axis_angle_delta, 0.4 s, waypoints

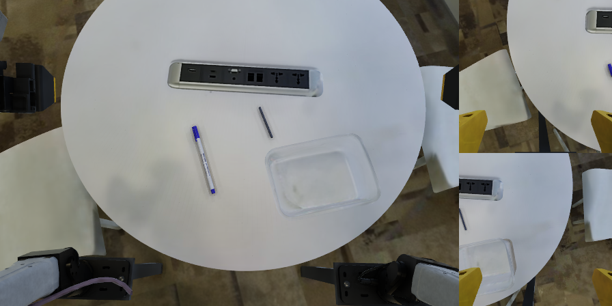R 276 -348 310, 46 3 -89, 2 -100 -2, 94. L 270 332 292, 41 0 -91, -1 -100 -1, 89. Camera 40 9 710, 31 1 -95, 2 -100 0

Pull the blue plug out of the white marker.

left position: -0.8 -4.8 -3.7; rotation: -0.06 0.52 0.85 7.2; gripper: 8.1
